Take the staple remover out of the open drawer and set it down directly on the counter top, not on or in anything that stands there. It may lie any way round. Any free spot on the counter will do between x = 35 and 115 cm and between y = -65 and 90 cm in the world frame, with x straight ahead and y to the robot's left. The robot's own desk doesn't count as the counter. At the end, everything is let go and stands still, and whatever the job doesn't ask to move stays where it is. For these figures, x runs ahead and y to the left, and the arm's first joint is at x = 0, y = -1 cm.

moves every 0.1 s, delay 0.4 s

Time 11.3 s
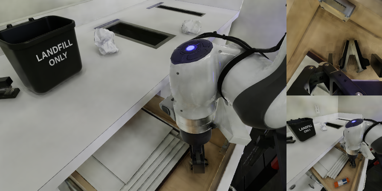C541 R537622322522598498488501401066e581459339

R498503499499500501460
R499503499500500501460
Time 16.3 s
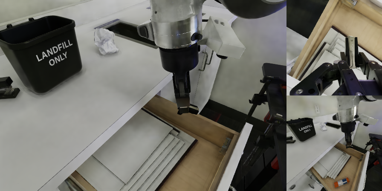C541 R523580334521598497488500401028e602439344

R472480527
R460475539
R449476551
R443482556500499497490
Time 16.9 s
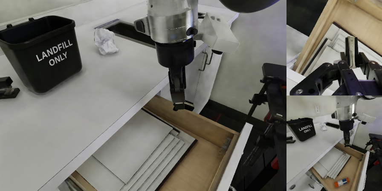C541 R519577337519598497487500401028e602439345

R438514554501498496490
R442521551501497496490
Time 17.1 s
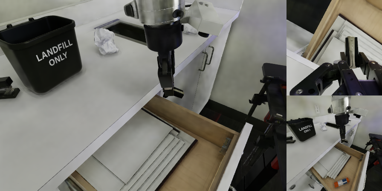C541 R513572344517598497486499401028e601440346

R453529541501497495490
R463533533501497495490
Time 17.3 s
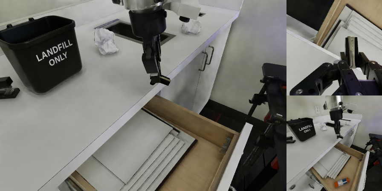C541 R504569353517598496485499401028e597443349

R474533522502497496490
R483530515502497496490
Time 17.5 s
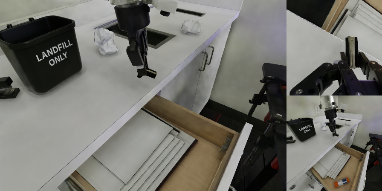C541 R496570360517598496485498401028e591448352

R490522510502497496490
R493515509503498497490
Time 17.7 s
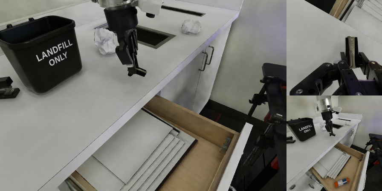C541 R490573366517598495485498401028e586454354

R495510508503498497490
R497507508503498497490
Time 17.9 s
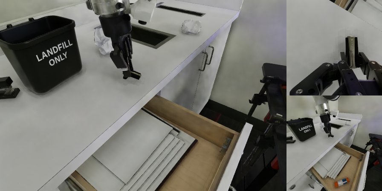C541 R487578368518598495485497401028e582459356

R498505508503498497490
R498504508503498497490
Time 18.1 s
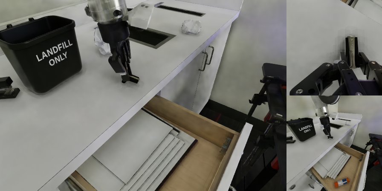C541 R486582369519598495485497401028e580462356

R498503507503498497490
R499503506502498498490
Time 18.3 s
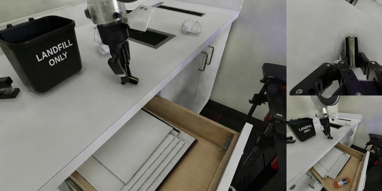C541 R485583369519598495485497401028e579463356

R499503504
R500503502
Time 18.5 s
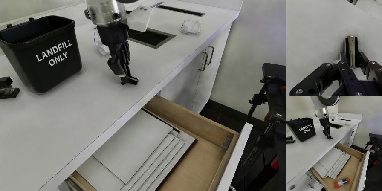C541 R485583369519598495486497401028e579463356

R501503501
R501503500
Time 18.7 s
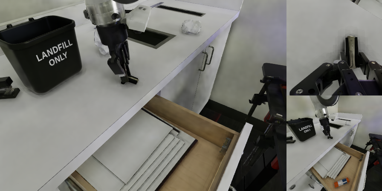C541 R485583370520598496486499401028e579464356

R501503500
R501503500
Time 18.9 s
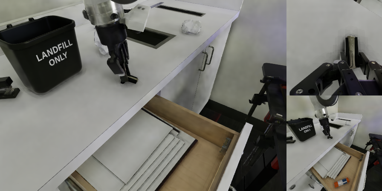C541 R484583370520598497487499401028e578465356

R501503500
R501502500500500500540
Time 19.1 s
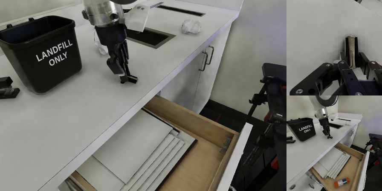C541 R484583371521598497487500401028e578465356

R501502500500500500540
R501502500500500500540
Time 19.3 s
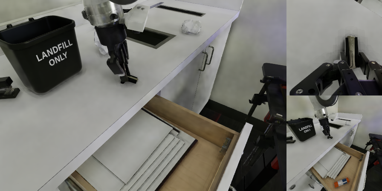C541 R484583371521598497487500401028e578465356

R500500500500500500540
R499493499500500501540
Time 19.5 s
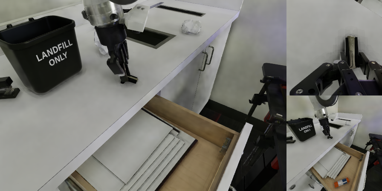C541 R484583371521598497487500401028e578465356

R498487499500500501534
R498470498500500501525
